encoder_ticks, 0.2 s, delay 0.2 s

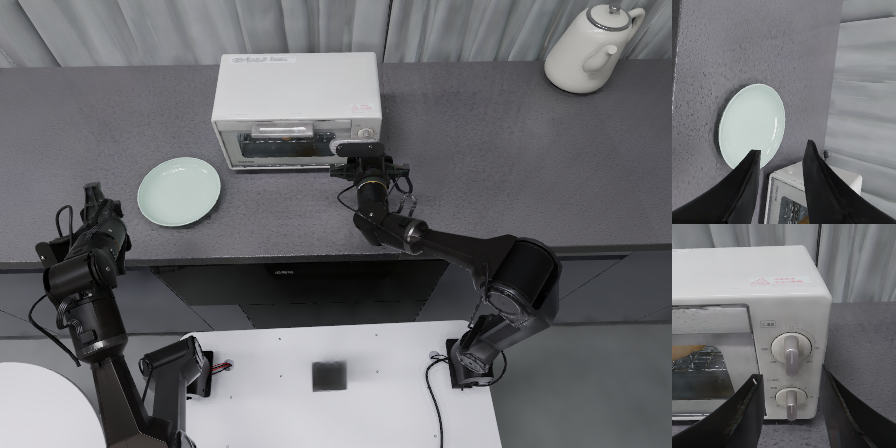R joints 51 89 -55 83 -50 -61, 383 -98 164, 96 -3 -26, -3 -100 1, 36. L joints 20 41 -54 -3 54 -78, 211 363 232, 77 25 -59, 60 2 80, 31. Camera -160 -7 848, 48 -2 -88, -5 -100 0
2629,3060,1420,2998,1477,1351,36,2281,2520,1434,2012,2659,1165,31

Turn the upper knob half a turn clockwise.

2603,3076,1408,2974,1503,1364,31,2281,2520,1434,2012,2659,1165,32
